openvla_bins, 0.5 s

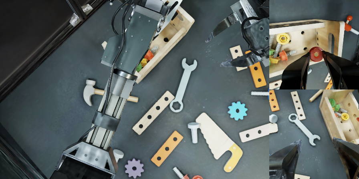R 197 -91 619, -68 36 64, -52 -85 -7, 59. L 61 -172 648, 17 -27 95, 66 -69 -31, 23. Camera 763, 0 -5 -100

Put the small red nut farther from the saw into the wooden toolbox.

128 128 128 128 128 128 255 129 127 157 128 128 128 0
